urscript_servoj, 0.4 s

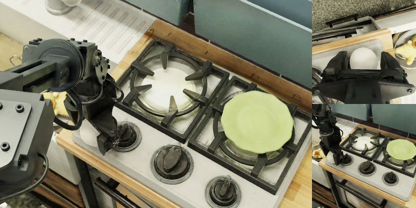R joints 23 3 40 2 45 37, 226 95 27, 0 0 -100, 28 96 0, 56. Camera -6 -142 598, 46 27 -84, 51 -86 0
servoj([0.3930, 0.0483, 0.7051, 0.0269, 0.7767, 0.6473])
rq_move(1)

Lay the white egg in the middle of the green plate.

servoj([0.3961, 0.0507, 0.7074, 0.0268, 0.7692, 0.6473])
rq_move(51)
